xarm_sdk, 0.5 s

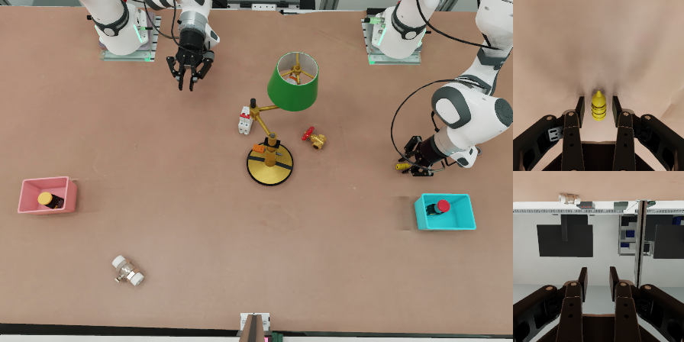R 328 -216 213, 99 -6 -12, 6 100 0, 29. L 497 496 15, 3 -26 -96, 99 14 0, 40. Camera 889 6 1027, -34 -1 -94, -1 100 0
right.set_servo_cartesian([327.7, -215.5, 212.8, -179.3, 83.2, 177.5])
right.set_gripper_position(279)
left.set_servo_cartesian([497.2, 495.8, 14.8, -179.7, 15.4, 98.2])
left.set_gripper_position(385)

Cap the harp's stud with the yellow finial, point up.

right.set_servo_cartesian([327.8, -215.7, 212.8, -179.3, 83.2, 177.5])
right.set_gripper_position(280)
left.set_servo_cartesian([496.4, 495.7, 16.6, -179.9, 15.4, 98.1])
left.set_gripper_position(6)
